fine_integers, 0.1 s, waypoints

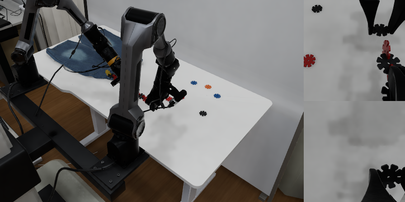R 245 -200 91, -5 20 -98, -99 -10 3, 31. L 237 -97 122, 6 -75 -66, -100 -9 2, 1. Camera -344 -717 794, 56 51 -66, 67 -74 0
24538,-20047,9103,-22302,20261,2689,3071,23750,-9745,12218,18065,-16326,8015,145

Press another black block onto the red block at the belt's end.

24379,-18703,9812,-21925,20392,2719,0,23789,-9720,12213,18008,-16541,8050,0
